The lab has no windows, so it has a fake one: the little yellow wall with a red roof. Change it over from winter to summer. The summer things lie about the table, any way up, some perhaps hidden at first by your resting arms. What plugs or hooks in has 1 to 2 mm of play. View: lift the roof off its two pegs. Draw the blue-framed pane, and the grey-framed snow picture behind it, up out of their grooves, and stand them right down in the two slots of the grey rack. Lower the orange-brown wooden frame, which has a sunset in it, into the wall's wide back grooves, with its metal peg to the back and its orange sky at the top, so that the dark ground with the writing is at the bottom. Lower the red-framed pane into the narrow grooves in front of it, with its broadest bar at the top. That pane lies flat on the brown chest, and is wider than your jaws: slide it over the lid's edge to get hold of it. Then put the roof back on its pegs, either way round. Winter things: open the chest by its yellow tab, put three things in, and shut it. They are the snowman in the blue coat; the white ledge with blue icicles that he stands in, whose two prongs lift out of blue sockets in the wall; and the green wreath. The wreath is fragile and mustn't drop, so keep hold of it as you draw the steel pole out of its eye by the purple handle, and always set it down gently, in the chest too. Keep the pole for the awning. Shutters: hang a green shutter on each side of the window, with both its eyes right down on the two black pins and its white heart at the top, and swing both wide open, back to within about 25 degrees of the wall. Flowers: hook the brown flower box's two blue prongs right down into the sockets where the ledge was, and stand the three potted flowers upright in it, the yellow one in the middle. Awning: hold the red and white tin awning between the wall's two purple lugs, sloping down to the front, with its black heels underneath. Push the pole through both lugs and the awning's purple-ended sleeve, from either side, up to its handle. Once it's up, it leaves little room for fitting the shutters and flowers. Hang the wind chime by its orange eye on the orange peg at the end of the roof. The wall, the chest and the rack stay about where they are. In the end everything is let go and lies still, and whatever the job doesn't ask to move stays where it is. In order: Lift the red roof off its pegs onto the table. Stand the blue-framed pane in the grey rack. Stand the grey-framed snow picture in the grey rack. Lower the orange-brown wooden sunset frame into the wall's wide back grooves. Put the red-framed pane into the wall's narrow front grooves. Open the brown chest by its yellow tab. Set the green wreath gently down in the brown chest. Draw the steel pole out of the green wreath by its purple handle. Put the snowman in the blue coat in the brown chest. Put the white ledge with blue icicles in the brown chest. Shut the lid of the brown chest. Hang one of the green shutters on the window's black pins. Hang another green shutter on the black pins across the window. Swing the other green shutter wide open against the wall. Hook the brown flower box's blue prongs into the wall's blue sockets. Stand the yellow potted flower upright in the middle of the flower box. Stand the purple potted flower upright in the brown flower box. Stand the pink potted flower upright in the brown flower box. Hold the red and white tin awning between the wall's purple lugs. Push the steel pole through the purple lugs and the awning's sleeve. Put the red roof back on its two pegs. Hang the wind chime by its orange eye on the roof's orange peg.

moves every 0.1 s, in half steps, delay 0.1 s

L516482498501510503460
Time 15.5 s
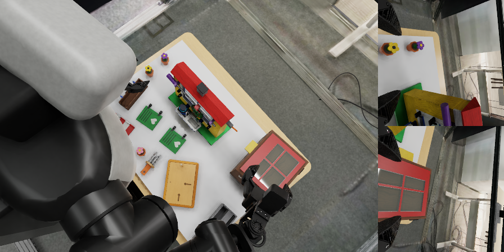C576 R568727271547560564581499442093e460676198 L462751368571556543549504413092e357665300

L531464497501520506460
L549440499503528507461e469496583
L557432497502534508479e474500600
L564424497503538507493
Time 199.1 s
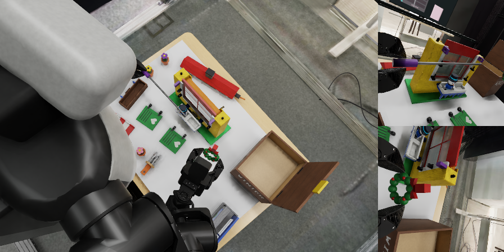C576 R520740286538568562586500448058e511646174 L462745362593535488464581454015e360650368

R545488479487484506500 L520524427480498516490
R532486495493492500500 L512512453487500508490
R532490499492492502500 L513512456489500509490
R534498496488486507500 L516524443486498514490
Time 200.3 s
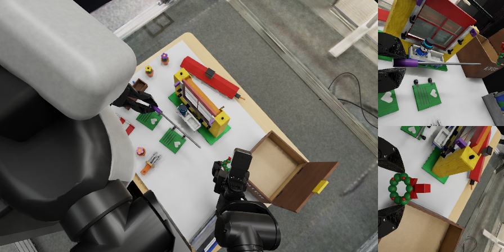C576 R537742276513588546596499474058e526635179 L471758331581555480448552432015e360660357

R551494503486486503500 L523518426483496515490
R539490509494492498500 L518508455490498508490
R539492509494492498500 L516512458490496508490
R537500498486486503500 L518520445487494516490
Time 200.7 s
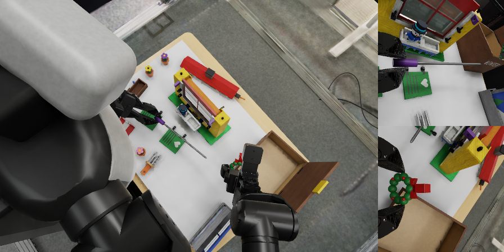C576 R543742274507593537598500482058e528638183 L475762321576561478446541426015e362665351

R551496503486486500500 L524520427483494518490
R534494511494492498500 L519508453490496508490
R531494508492492497500 L517510456490496508490
R534500496486486500500 L518522445487494516490
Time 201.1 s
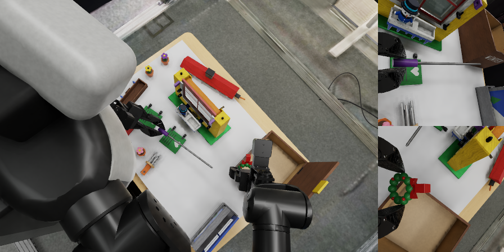C576 R549743272503596528600500491058e531641188 L478766310571566475446529421015e365671345

R547498502486486500500 L525520430486492517490
R533496505491492499500 L518508455492496509490
R529496507492490497500 L517508453492496509490
R536502497485486497500 L518522445489492517490
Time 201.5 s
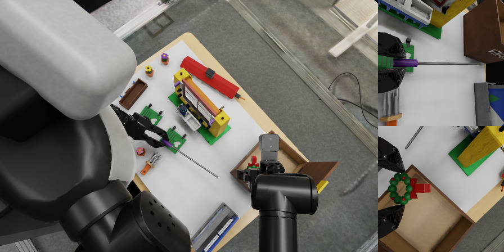C576 R556743271500598519600500500058e535643194 L481770300565572474447518417015e370676337

R543500497482484498500 L524520425483492518490
R527498506491490499500 L518510455492496509490
R538498501488488497500 L516518462493496507490e524516461
R552502491476480496500 L515536452490494515490e536520450
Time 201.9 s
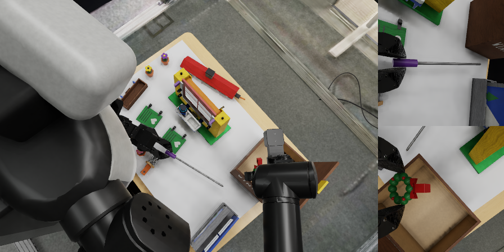C576 R562744269499600507600500509058e539643201 L484773289559575471449506414015e376680330

R540500501484486494500 L510522463492494512490
R538502501486486496500 L509526482
R550506490479480496500 L503546488498500503490
R547518495482482495500 L500534493
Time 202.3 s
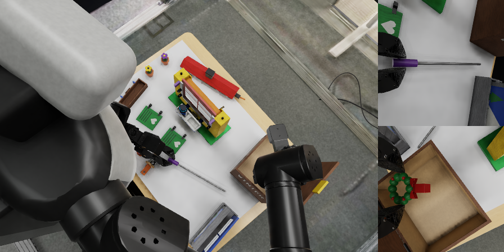C576 R570746266501600492598501522058e543642209 L486781284556577469451500413015e380683324

R534532499488488497500 L501510498
R517542499494494498500 L502500497
R509540504 L501500496
R502536504 L501500496
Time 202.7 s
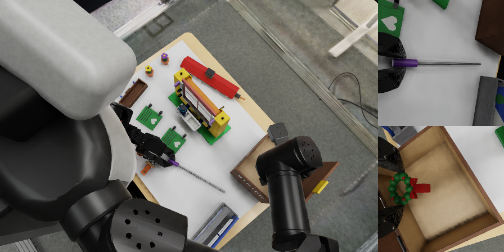C576 R575753266503599487596500527058e544644216 L486782284555577469451500413015e382683324

R499522502 L501500496
R501518503 L501498496
R501518506 Le504500512
R499518504 Le503500514
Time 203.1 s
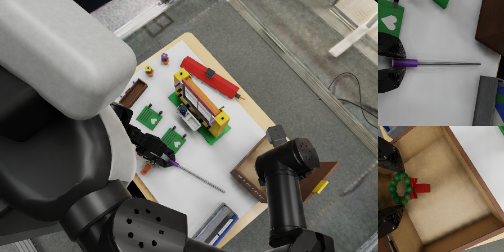C576 R575758265503599487596501526058e543646217 L486782283555577468452499413015e382683324

R501516506
R501514506
R500514507
R501514506
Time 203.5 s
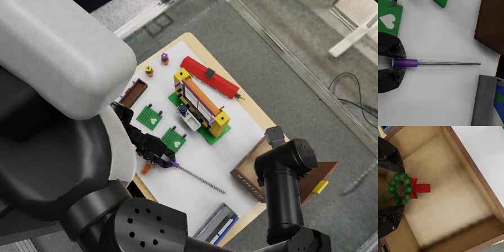C576 R575761265503599487596501526058e543648218 L486782283555577468451499413015e383684325

R499510504
R499504504
R500500507
R501500506
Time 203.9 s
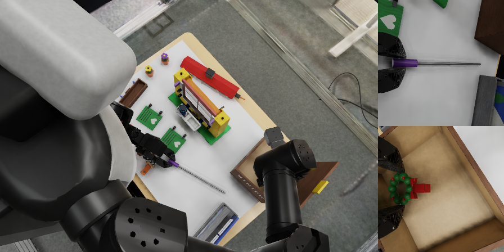C576 R575762266503599487596500527058e542648219 L486782284555577469451499413015e383684325

R501500506
R501500506
R501500506
R502500504
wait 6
R501502503501500498508 L500502500500500500508
R501504503 L497504501
R496508499 L496506499
R496508499 L496508499
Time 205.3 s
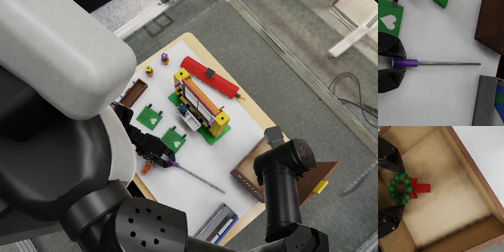C576 R575763266504599488596499527058e542649219 L486782284555577469451500413015e383684325

R497508498 L497506498
R497508501
R498510499
R497510501
